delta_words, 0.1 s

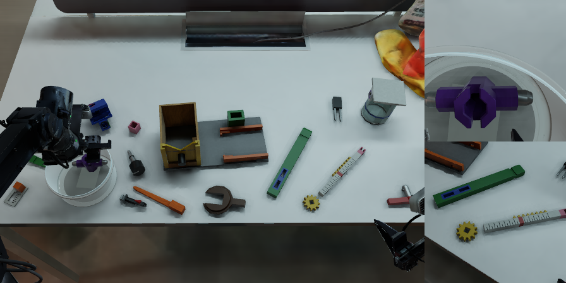R 332 648 237, -42 57 71, 86 0 51, 88. L -307 775 422, -1 97 26, 100 -1 6, 46. Camera 852, 0 86 51, 100 0 0

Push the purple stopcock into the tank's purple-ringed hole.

R right 0 open 1 L down 11 away 4 tipaway 1 close 1
